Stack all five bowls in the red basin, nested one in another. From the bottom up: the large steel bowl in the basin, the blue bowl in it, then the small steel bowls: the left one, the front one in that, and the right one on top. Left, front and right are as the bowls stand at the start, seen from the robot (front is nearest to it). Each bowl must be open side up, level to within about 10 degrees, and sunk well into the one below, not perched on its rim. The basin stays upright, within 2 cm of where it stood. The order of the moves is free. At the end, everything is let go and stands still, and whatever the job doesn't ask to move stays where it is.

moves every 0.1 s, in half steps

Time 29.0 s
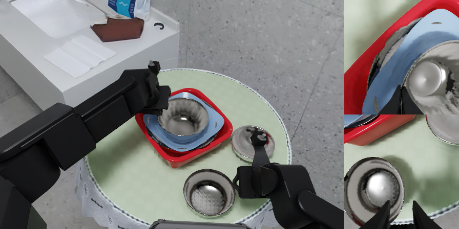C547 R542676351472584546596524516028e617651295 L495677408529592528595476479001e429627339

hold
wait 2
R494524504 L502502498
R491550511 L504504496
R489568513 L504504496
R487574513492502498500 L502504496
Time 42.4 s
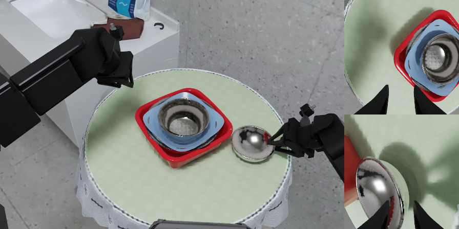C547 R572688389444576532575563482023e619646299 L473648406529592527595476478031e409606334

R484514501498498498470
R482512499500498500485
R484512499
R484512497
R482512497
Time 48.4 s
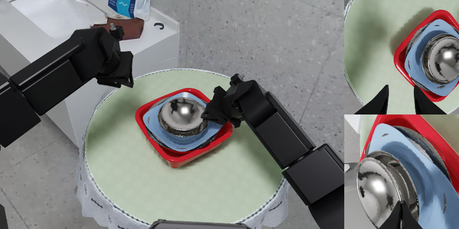C547 R523672401441574533574566484002e591645322 L473648406529592527595476478031e409606334

R500514498
R500512498
R500506500
hold
hold
hold
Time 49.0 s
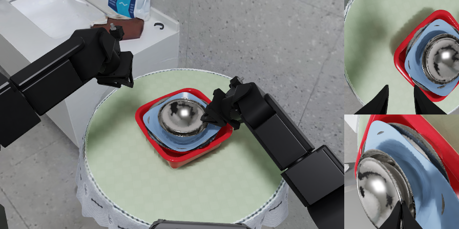C547 R523674401442574532574565483002e591646322 L473648406529592527595476478031e409606334

R500500500500500500514
R500500500500500500507
hold
hold
hold
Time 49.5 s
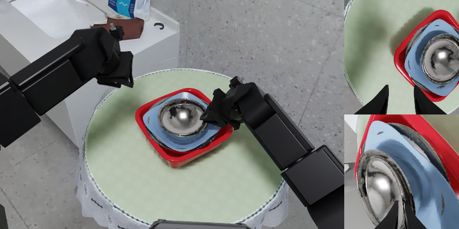C547 R523674401442575532574565483008e591646322 L473648406529592527595476478031e409606334

hold
hold
R500500500500500500505
R500500500500500500505
R512492493
R525482489
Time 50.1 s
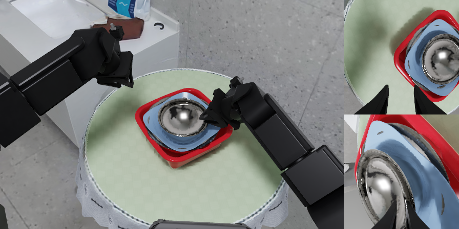C547 R523674400442575532574565483011e591646322 L473648406529592527595476478031e409606334

R543460482502500500505
R565444479
R575424476504502500509
R571412474504500500507
R567402476508500500510
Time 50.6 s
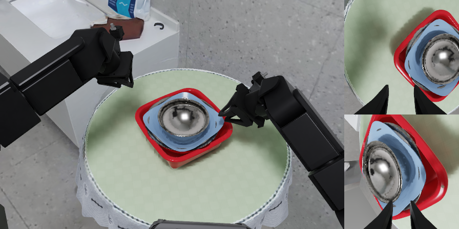C547 R536661393442575531574565481023e603641317 L473648406529592527595476478031e409606334

R567398478508500500507
R559416479506500498507
R553430483506500498505
R529456488
R516478497
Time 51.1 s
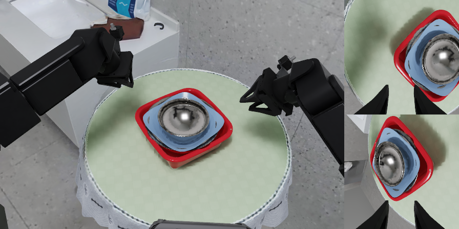C547 R546647389441575532574565482031e612634314 L473648406529592527595476478031e409606334

R508488500
R506488500
R506490500
R506488500
R506490498
R506496498
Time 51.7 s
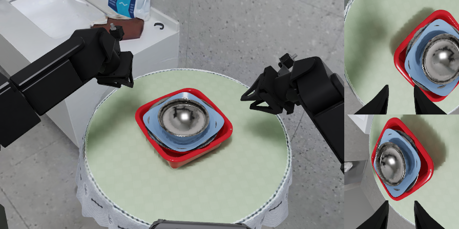C547 R546646389442574533574565483031e612634314 L473648406529592527595476478031e409606334

R504500500
hold
hold
hold
hold
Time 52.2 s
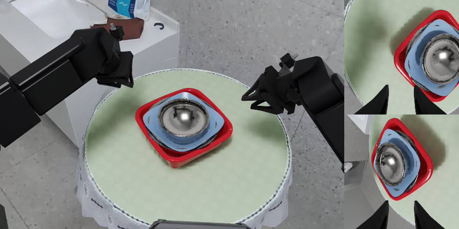C547 R547646389442574533574565483031e612633314 L473648406529592527595476478031e409606334

hold
hold
hold
hold
hold
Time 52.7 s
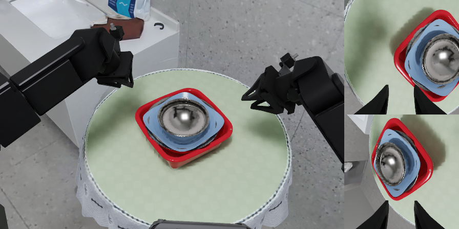C547 R547646389442574533574565483031e612633314 L473648406529592527595476478031e409606334

hold
hold
hold
hold
hold
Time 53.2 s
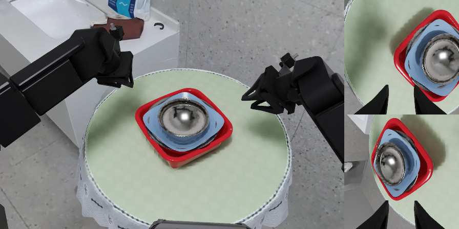C547 R547646389442574533574565483031e613633314 L473648406529592527595476478031e409606334

done
